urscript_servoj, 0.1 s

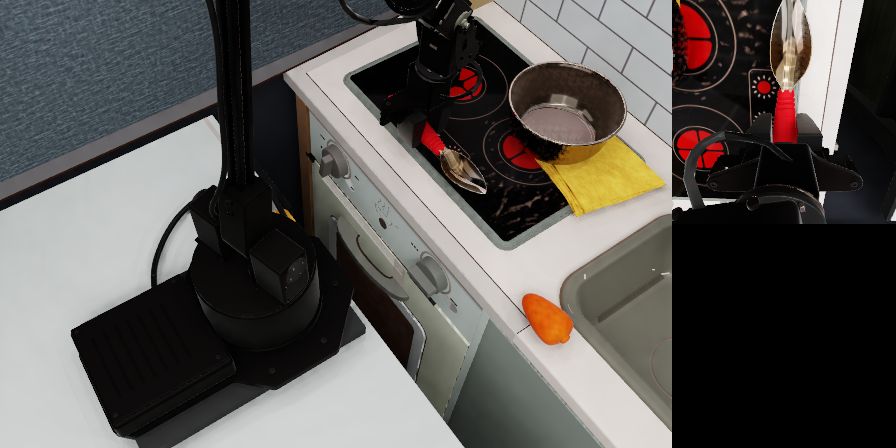R joints 17 9 40 3 41 101, 237 83 27, 1 1 -100, -100 -6 -1, 19. Camera -103 -287 570, 30 48 -83, 84 -54 0
servoj([0.2964, 0.1493, 0.7017, 0.0599, 0.7148, 1.7630])
rq_move(164)

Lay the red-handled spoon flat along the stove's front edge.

servoj([0.2850, 0.1866, 0.7138, 0.0743, 0.6683, 1.7530])
rq_move(233)
